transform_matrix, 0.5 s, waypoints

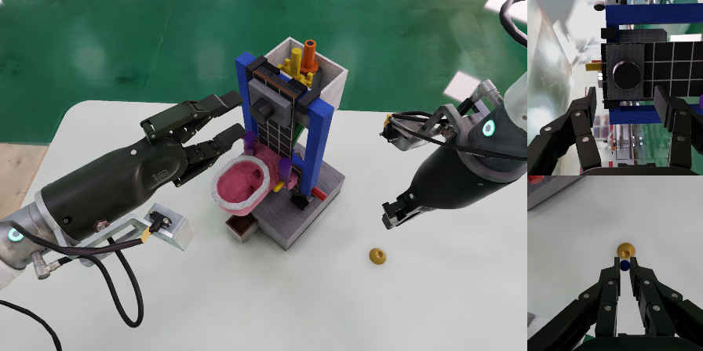R 437 -198 140, 7 9 -99, 35 -93 -6, 10. L 513 49 317, 60 -80 -1, 0 1 -100, 59. Camera 238 -3 651, 49 4 -87, 2 -100 -3
right matrix: 0.932 0.355 0.069 0.437 0.348 -0.933 0.091 -0.198 0.097 -0.061 -0.993 0.140; gripper: 0.010
left matrix: -0.797 -0.004 0.604 0.513 -0.604 0.010 -0.797 0.049 -0.003 -1.000 -0.010 0.317; gripper: 0.059

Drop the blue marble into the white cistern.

right matrix: 0.725 0.621 0.298 0.512 0.519 -0.777 0.358 -0.149 0.453 -0.105 -0.885 0.311; gripper: 0.000
left matrix: -0.798 -0.004 0.603 0.513 -0.603 0.011 -0.797 0.049 -0.003 -1.000 -0.011 0.317
